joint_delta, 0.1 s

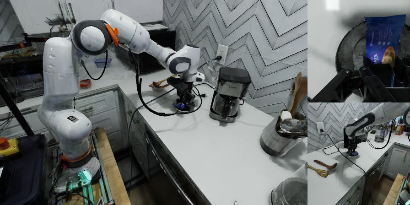R joints 30 18 -30 -108 12 124 -10, 613 28 37, -2 1 -100, -7 100 1, 41. Camera 121 -558 579, 36 73 -58, 89 -45 -2

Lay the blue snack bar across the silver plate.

R508495497493492517523490
